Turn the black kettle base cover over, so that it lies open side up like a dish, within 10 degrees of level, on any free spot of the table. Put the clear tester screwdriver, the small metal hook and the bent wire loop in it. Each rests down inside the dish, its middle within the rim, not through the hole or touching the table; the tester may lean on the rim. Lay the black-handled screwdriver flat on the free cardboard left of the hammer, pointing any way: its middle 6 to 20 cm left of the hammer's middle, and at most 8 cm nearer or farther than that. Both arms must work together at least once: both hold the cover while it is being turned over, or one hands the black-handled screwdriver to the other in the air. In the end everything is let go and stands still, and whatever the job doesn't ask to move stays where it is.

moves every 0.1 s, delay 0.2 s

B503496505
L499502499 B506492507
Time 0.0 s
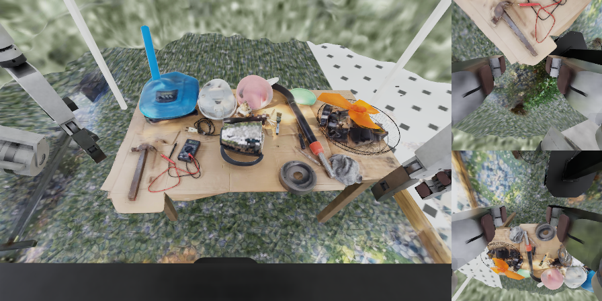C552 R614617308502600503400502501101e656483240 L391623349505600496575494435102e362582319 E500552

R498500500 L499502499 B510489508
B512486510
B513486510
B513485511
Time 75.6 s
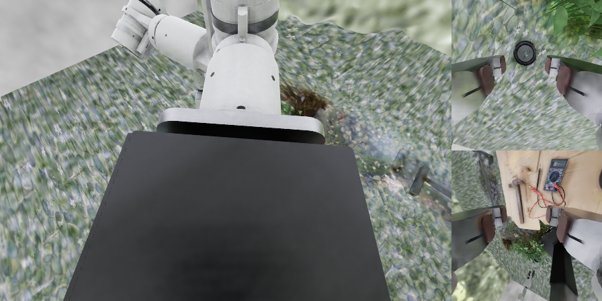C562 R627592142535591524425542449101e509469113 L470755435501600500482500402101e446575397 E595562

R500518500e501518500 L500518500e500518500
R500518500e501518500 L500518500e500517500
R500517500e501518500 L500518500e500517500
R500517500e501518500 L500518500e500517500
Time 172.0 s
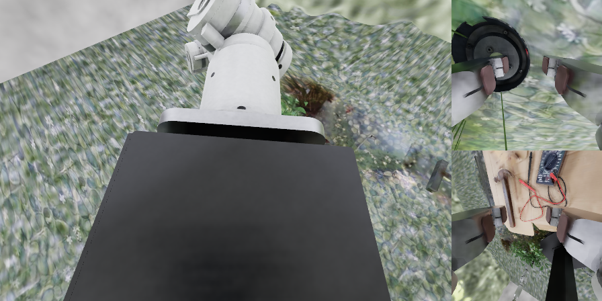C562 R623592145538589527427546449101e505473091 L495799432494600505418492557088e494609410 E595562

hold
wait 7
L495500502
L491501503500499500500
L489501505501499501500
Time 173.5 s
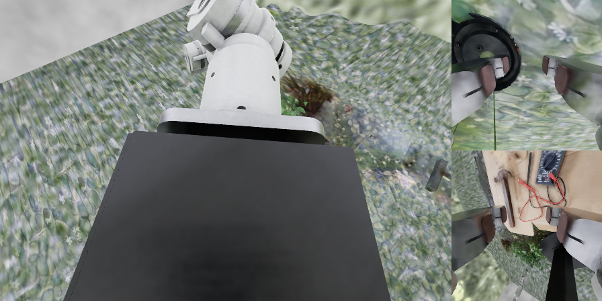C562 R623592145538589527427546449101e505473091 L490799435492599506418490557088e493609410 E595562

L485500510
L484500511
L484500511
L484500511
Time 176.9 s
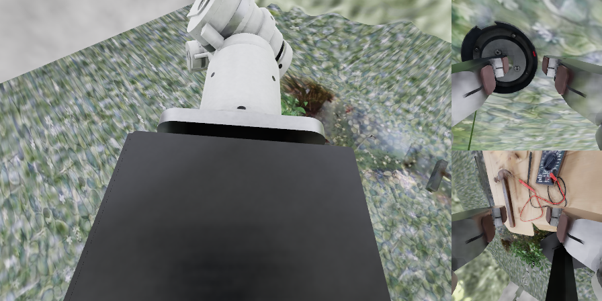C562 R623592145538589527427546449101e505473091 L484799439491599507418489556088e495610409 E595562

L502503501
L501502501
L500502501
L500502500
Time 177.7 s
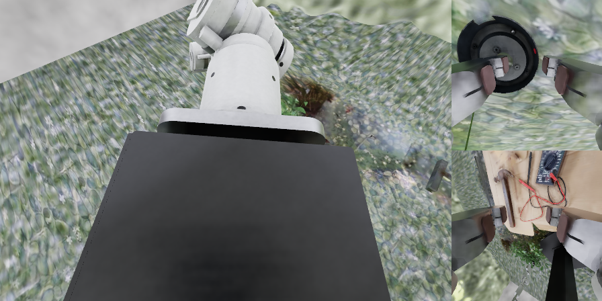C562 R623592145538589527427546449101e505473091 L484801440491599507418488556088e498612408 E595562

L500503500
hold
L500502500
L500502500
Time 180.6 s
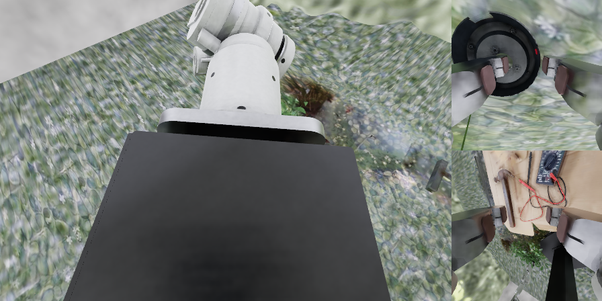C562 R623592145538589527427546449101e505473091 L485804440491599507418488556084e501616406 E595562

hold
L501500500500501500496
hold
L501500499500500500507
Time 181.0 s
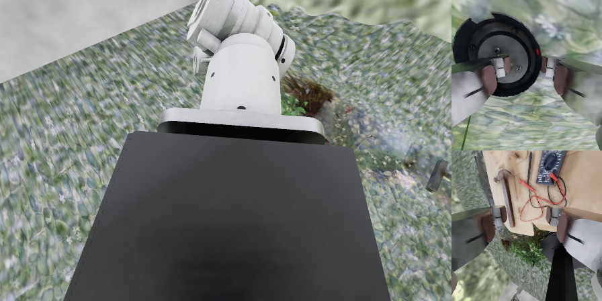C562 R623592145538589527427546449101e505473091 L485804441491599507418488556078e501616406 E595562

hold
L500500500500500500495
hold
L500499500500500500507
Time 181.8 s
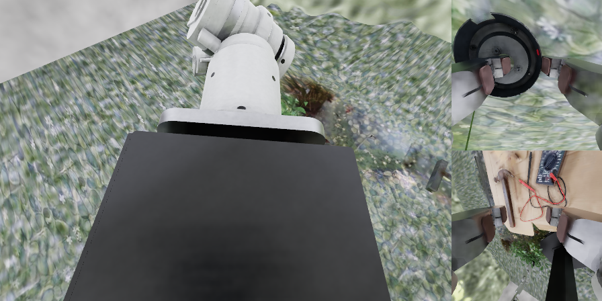C562 R623592145538589527427546449101e505473091 L485804439491599507418489556067e500615406 E595562

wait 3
L500500500
L500498500
L500497500
L500497500
L500497500
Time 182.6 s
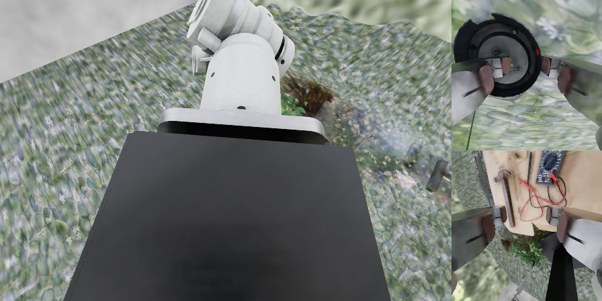C562 R623592145538589527427546449101e505473091 L485803439491599507418489556067e500614407 E595562

L500497500
hold
hold
hold
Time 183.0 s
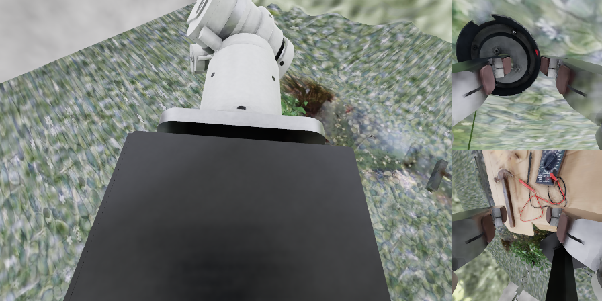C562 R623592145538589527427546449101e505473091 L485802439491599507418489556067e498613408 E595562

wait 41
L498502501
L497504502
L496505503
L494505504
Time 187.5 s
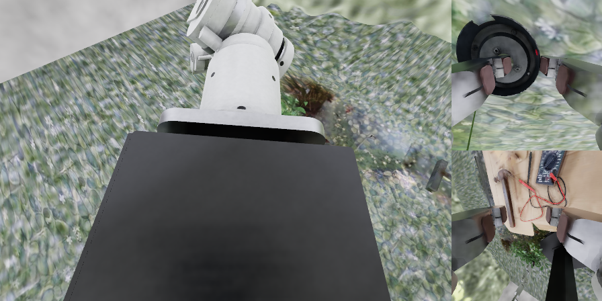C562 R623592145538589527427546449101e505473091 L485802440491599507418489557067e499613408 E595562

L492503506
L489501507
L488501507
L489501507
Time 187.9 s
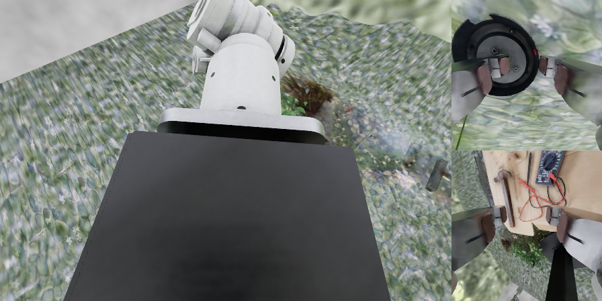C562 R623592145538589527427546449101e505473091 L482803442491599507418489557067e500616405 E595562

L488501508
L488501508e489510489
L489501508e488511488
L490501508
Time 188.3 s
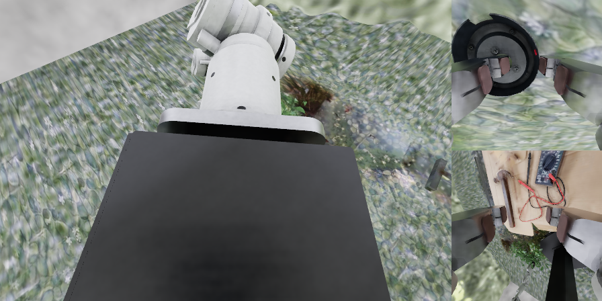C562 R623592145538589527427546449101e505473091 L478803446491599507418489557066e499620401 E595562

L493502504
L497503501
L499502500
hold
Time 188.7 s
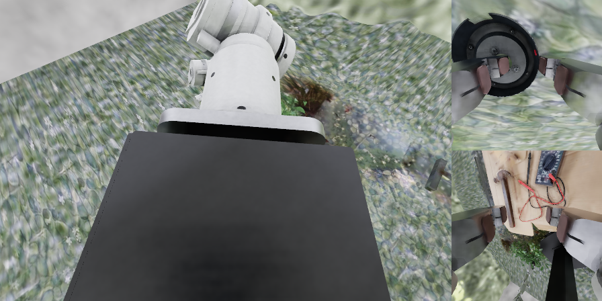C562 R623592145538589527427546449101e505473091 L474804448491599507418489556067e497625397 E595562

hold
hold
L501499499
L502498497
L501498492
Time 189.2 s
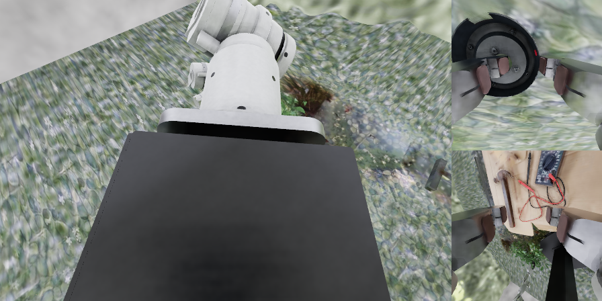C562 R623592145538589527427546449101e505473091 L474804448491599507418489556067e497624397 E595562

L499499488
L498500485
L498500485
L498500484
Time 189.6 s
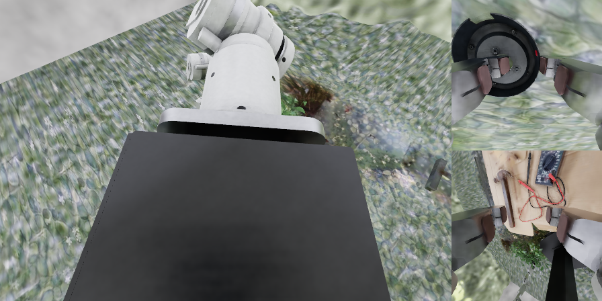C562 R623592145538589527427546449101e505473091 L474803444491599507418488557067e494619402 E595562

L497500484
L497500484
L498500484
L498501485
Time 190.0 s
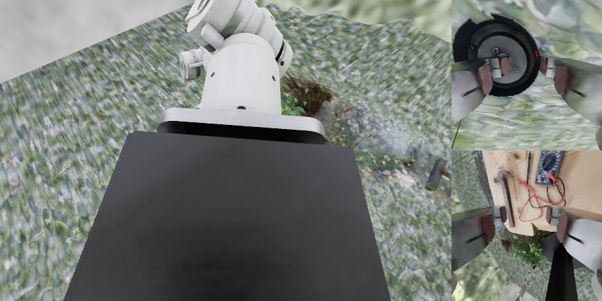C562 R623592145538589527427546449101e505473091 L473803439491599508418488557067e488615404 E595562

L498501487
L498500493500500500514
L498500498500500500514
L498501500500500500513
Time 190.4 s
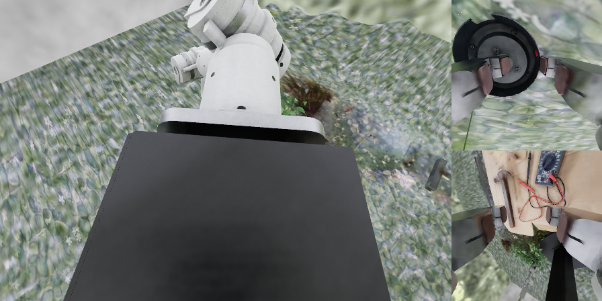C562 R623592145538589527427546449101e505473091 L472803433491599507418488556072e482614402 E595562

L499501500500500500515
L500501501499500499500
L499501500498500498505
L498502500498500497500
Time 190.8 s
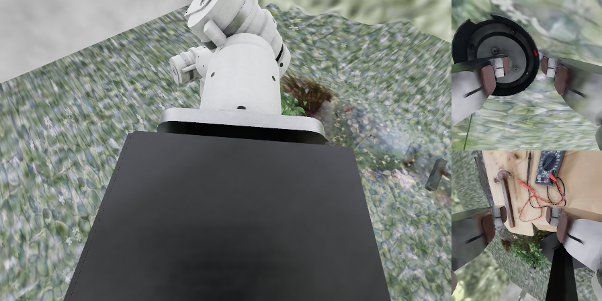C562 R623592145538589527427546449101e505473091 L471803432492599506418489557088e482614402 E595562

L500502501498500497500
L499502501498500497500
L499503501497500496500e500510491
L498503500497500497500
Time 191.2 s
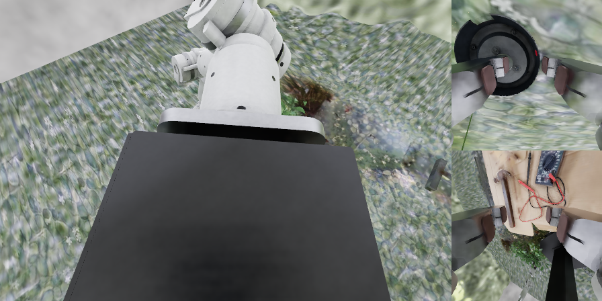C562 R623592145538589527427546449101e505473091 L471803433496600504418494557086e483615401 E595562

L498502500498500497505
hold
hold
hold
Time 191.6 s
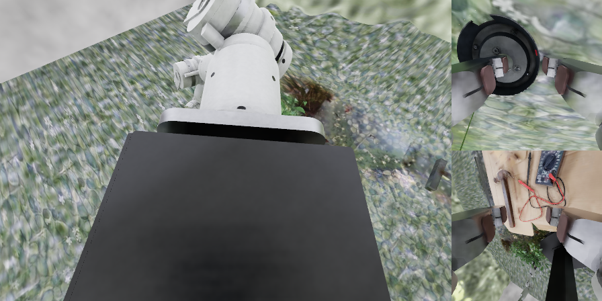C562 R623592145538589527427546449101e505473091 L471804433501600500418501557087e484620398 E595562

hold
hold
hold
hold
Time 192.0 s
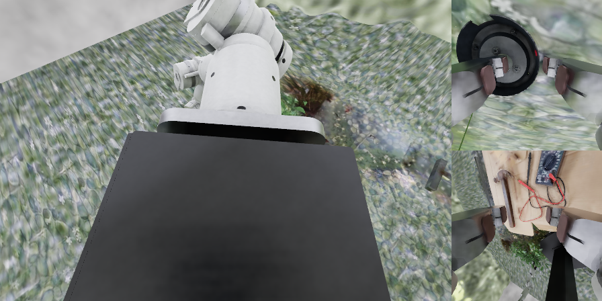C562 R623592145538589527427546449101e505473091 L471804433501600500418501557091e484620397 E595562

hold
hold
L500501500500500500505
hold
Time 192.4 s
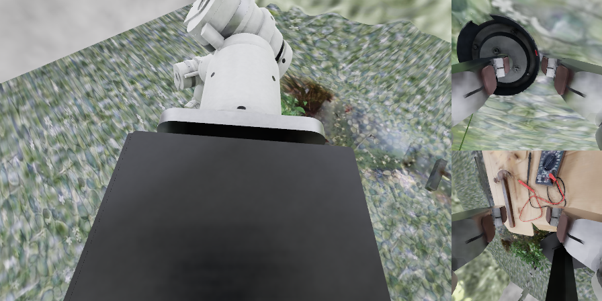C562 R623592145538589527427546449101e505473091 L471804433501600500418501557087e484620397 E595562

hold
hold
hold
hold
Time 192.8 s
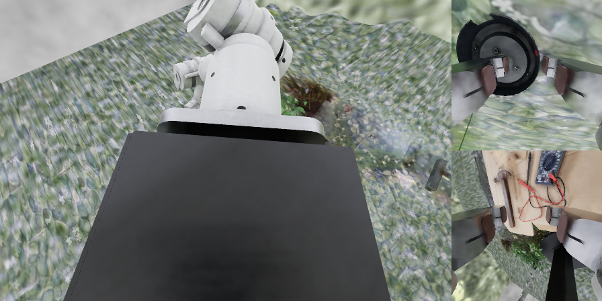C562 R623592145538589527427546449101e505473091 L471804433501600500418501557087e484620397 E595562

L500500500500500500505
hold
hold
hold
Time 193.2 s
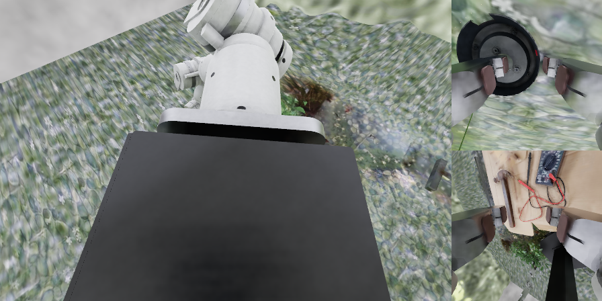C562 R623592145538589527427546449101e505473091 L471804433501600500418501557089e484620397 E595562

hold
L500501500500500500505
L501501500500500500505
hold
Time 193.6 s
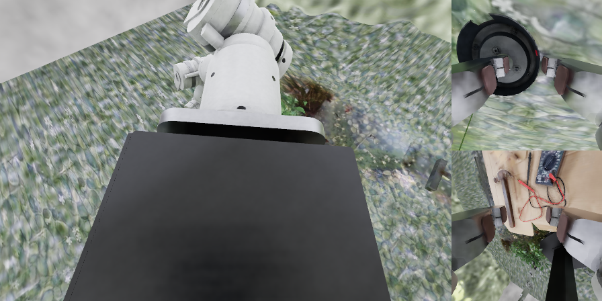C562 R623592145538589527427546449101e505473091 L471804433501600500418501557088e484620397 E595562

hold
hold
L500500500500500500505
L500500500500500500505
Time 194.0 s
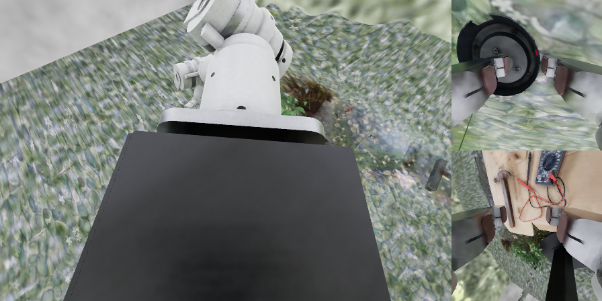C562 R623592145538589527427546449101e505473091 L471804433501600500418501557086e484620397 E595562

hold
hold
hold
hold
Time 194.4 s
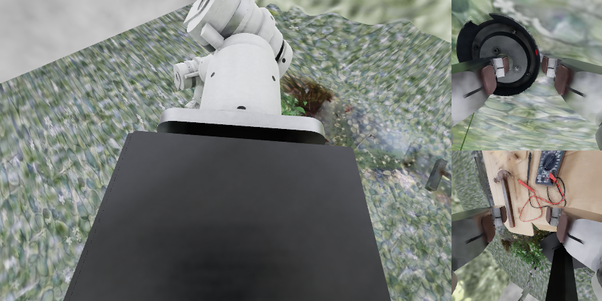C562 R623592145538589527427546449101e505473091 L471805432501600500418501557086e484620397 E595562

L500500500500500500505
hold
hold
hold
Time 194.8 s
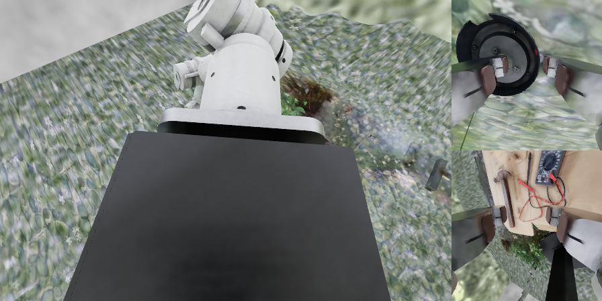C562 R623592145538589527427546449101e505473091 L471804432501600500418501557089e484620397 E595562

hold
L500501500500500500505
hold
hold
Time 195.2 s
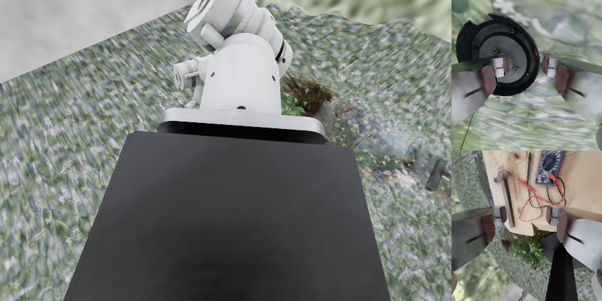C562 R623592145538589527427546449101e505473091 L471804432501600500418501557091e484620397 E595562

hold
hold
L499500500500500500505
hold
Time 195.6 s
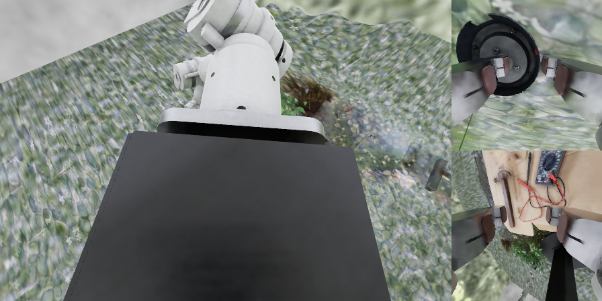C562 R623592145538589527427546449101e505473091 L471804433501600500418501557087e484620397 E595562

hold
hold
hold
hold
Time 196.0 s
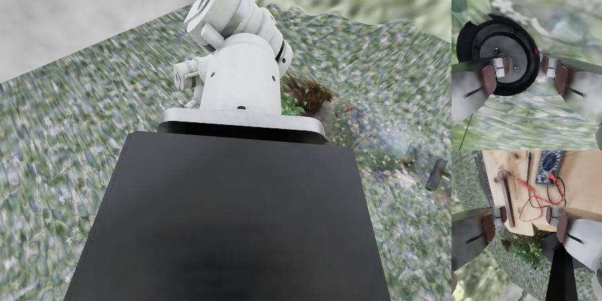C562 R623592145538589527427546449101e505473091 L471804433501600500418501557086e484620397 E595562

L500501500500500500505
hold
hold
hold
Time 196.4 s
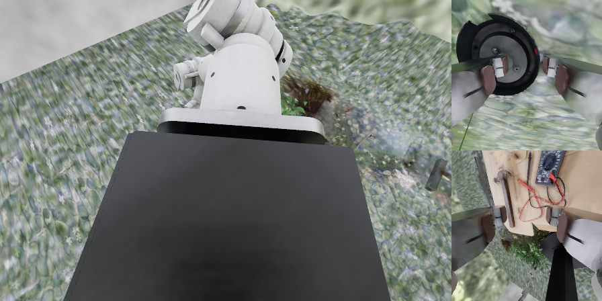C562 R623592145538589527427546449101e505473091 L471804433501600500418501557089e484620397 E595562

hold
hold
hold
L500501500
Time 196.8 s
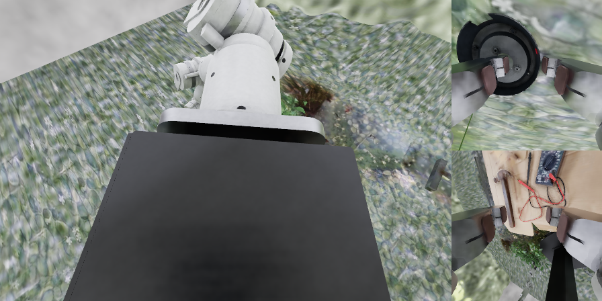C562 R623592145538589527427546449101e505473091 L471804433501600500418501557088e484620397 E595562

L501501501
L501502500
L500502500
L500501500500500500505
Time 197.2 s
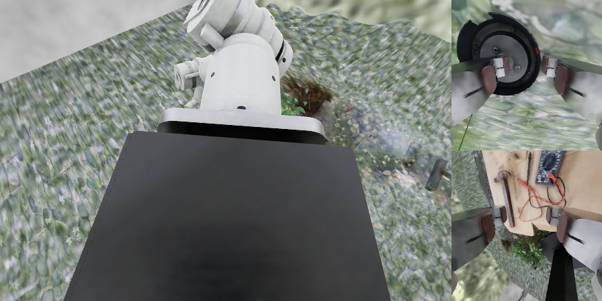C562 R623592145538589527427546449101e505473091 L471805433501600500418501557086e484621397 E595562

hold
hold
hold
hold
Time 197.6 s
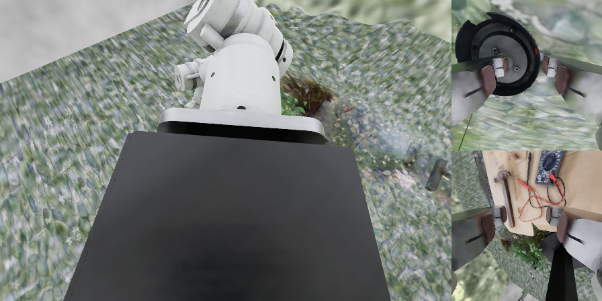C562 R623592145538589527427546449101e505473091 L471805433501600500418501557087e485621396 E595562

L500501500500500500505
hold
hold
L500501500
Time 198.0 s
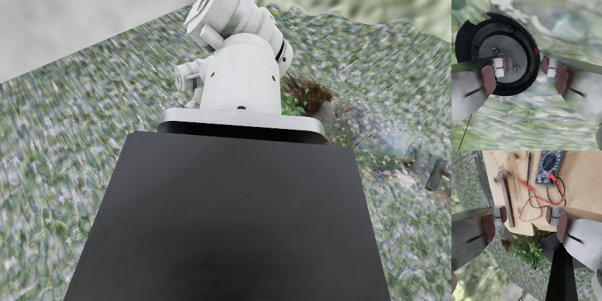C562 R623592145538589527427546449101e505473091 L471805433501600500418501557090e485622396 E595562

hold
hold
hold
hold
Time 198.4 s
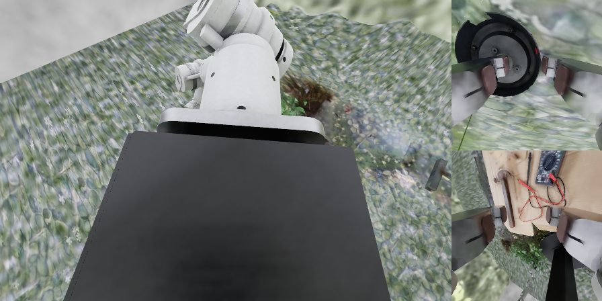C562 R623592145538589527427546449101e505473091 L471805433501600500418501557087e485622396 E595562

L500501500
L500502500
hold
hold
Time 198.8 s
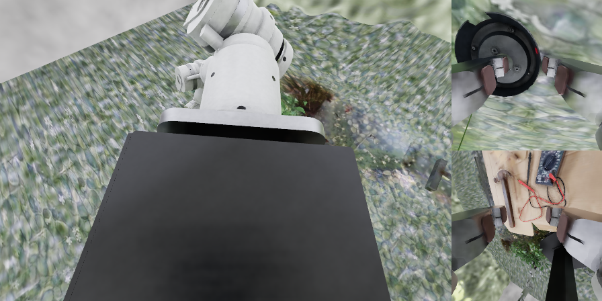C562 R623592145538589527427546449101e505473091 L471805433501600500418501557088e485622396 E595562

hold
hold
L501500500500500500494
L501500500500500500494
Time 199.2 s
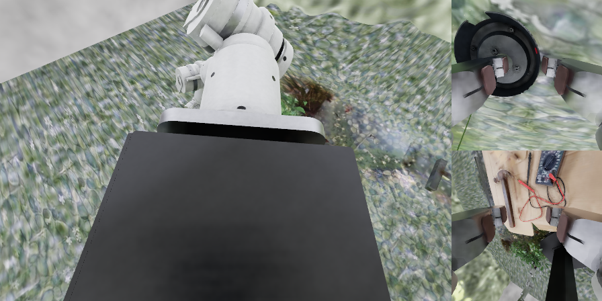C562 R623592145538589527427546449101e505473091 L471805433501600500417501556088e485623395 E595562

L501500500500501500505
hold
L500500499500500500494
L501500499500500500493
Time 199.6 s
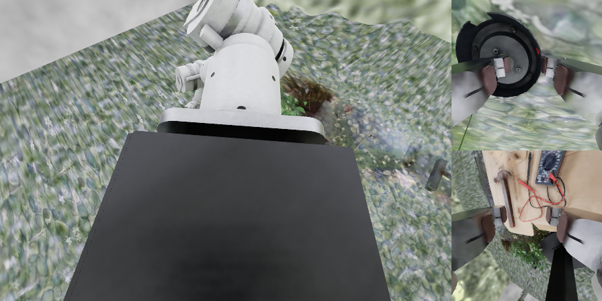C562 R623592145538589527427546449101e505473091 L471805433501600500418501557081e485622396 E595562

hold
hold
hold
hold
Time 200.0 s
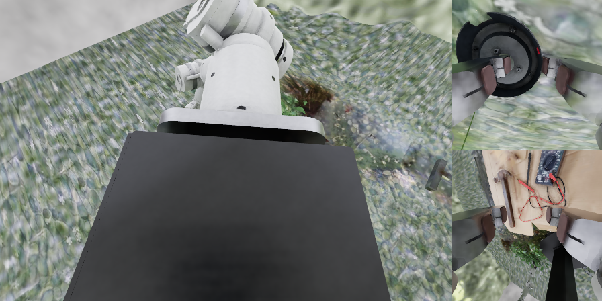C562 R623592145538589527427546449101e505473091 L472806432501600500418501557074e485622396 E595562

hold
hold
L501501500
L501502500
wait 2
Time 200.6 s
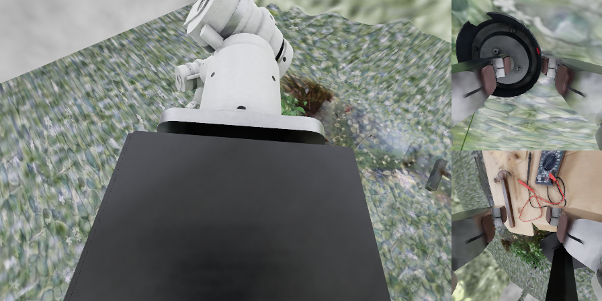C562 R623592145538589527427546449101e505473091 L472805433501600500418501557074e485622396 E595562

hold
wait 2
L500502500
hold
L500500500
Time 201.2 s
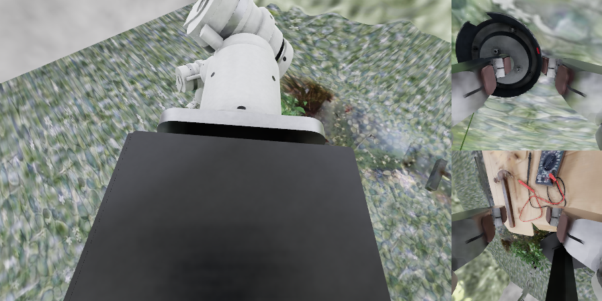C562 R623592145538589527427546449101e505473091 L472806433501600500418501557074e485622396 E595562

L500500500
L501499502
hold
hold
